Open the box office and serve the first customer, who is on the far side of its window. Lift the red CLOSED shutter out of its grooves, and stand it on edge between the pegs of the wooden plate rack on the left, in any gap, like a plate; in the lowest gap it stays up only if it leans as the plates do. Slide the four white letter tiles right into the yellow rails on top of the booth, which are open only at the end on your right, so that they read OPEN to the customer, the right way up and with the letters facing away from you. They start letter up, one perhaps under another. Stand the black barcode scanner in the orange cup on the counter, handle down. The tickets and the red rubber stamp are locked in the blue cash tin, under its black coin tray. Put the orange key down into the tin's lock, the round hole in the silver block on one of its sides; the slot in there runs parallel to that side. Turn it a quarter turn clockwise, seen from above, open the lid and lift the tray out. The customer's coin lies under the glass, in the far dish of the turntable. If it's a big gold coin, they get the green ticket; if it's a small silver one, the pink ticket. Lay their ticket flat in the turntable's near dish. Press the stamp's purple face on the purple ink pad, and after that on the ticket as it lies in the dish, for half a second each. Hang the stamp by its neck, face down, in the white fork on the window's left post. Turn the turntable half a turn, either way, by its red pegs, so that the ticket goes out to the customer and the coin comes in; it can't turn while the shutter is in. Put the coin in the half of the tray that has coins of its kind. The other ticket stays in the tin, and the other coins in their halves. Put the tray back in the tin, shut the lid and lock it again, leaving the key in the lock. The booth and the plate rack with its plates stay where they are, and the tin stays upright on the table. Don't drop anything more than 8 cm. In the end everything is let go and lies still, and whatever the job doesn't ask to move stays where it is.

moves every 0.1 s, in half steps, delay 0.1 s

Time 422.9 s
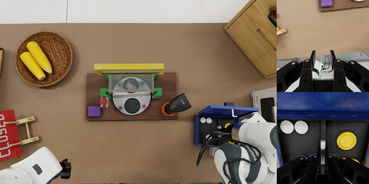C582 R592708234498600497600502496009e583586131 L440645215499600500600501492035e428589097

R498508492504506500491
R498506492503506502491
R498506492
R498506492
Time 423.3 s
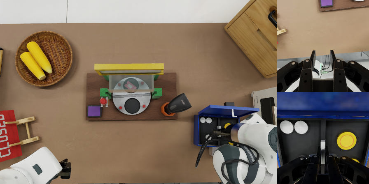C582 R592708234498600498600502495009e583586131 L440645215499600500600501492035e428589097

R498506492
R498504492
R498502492
R498502492
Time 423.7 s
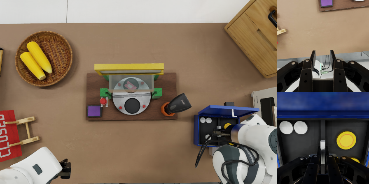C582 R592708234498600499600502494009e583586130 L440645215499600500600501492035e428589097

R498502495
R497502496
R499502497
R499502497
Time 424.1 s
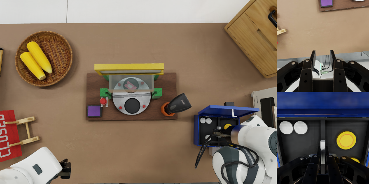C582 R592708234498600500600502493009e582586129 L440645215499600500600501492035e428589097

R499502497
R499502497
R499502497
R499502497
R499502497
R499502497
R499502497
R499502497
R499502497498498499519
R499502497498498499519
R499502497498498499519
R498498503500498500510
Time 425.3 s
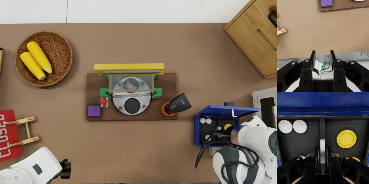C582 R592709233498600498600502493023e582586129 L440645215499600500600501492035e428589097

R497494510
R496492511
R498492512
R499492511
R500496509
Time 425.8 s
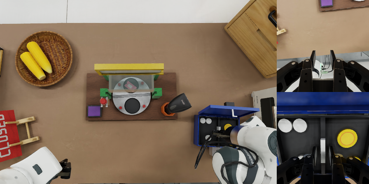C582 R592709233498600498600502493028e583586130 L440645215499600500600501492035e428589097

R500498504
hold
R503480499
R504456500
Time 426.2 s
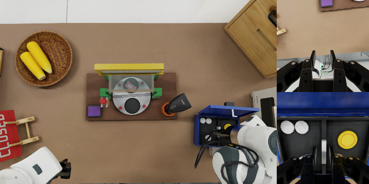C582 R591708234497600499600502493028e582586129 L440645215499600500600501492035e428589097

R504422500
R509394500
R509376509495498497504
R509368517488496498500
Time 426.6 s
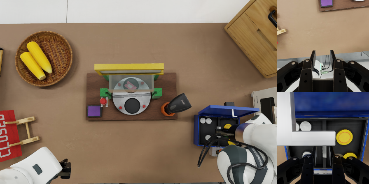C582 R591699235497600497600503492028e582587127 L440645215499600500600501492035e428589097

R507368536476496498514
R510372556465500501510
R512382578457502504519
R509390599449502509510
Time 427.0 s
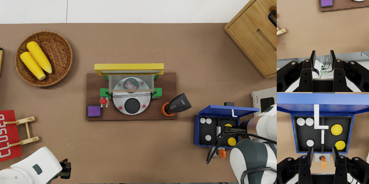C582 R593677238501599484600498495042e586586133 L440645215499600500600501492035e428589097

R505416610450504511515
R503436618453504515506
R500456612459504516505
R497482613459504516500
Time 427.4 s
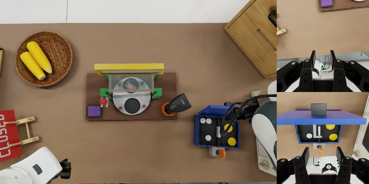C582 R596664251502593463600497496057e606588158 L440645215499600500600501492035e428589097

R490500613460504514500
R484508603464504512500
R482530586462504511500
R485542565463504509500
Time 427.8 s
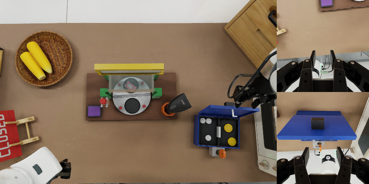C582 R597665263498585447600500496057e619604185 L440645215499600500600501492035e428589097

R484546549467504507500
R484532537476504505500
R484524525484504505500
R485516515488504505500
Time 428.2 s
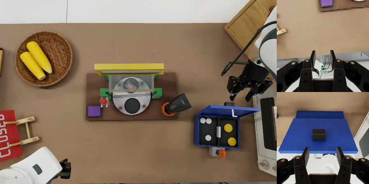C582 R596673268497575434600501495057e617620201 L440645215499600500600501492035e428589097

R489512508489502503500
R491510504489502503500
R491512504492502502500
R490514506492500502500
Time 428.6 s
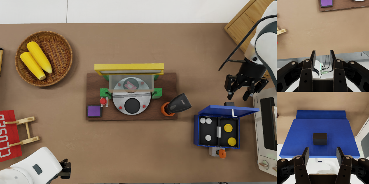C582 R596675268495571430600501494057e615627205 L440645215499600500600501492035e428589097

R491516504492500502500
R491514504493500501500
R491510504
R491504504
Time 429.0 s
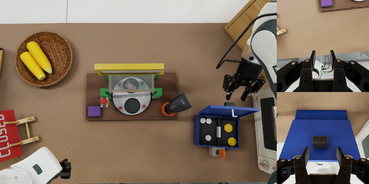C582 R596678268495568427600501494057e613631208 L440645215499600500600501492035e428589097

R492498502
R494494503
R495492502
R495494502
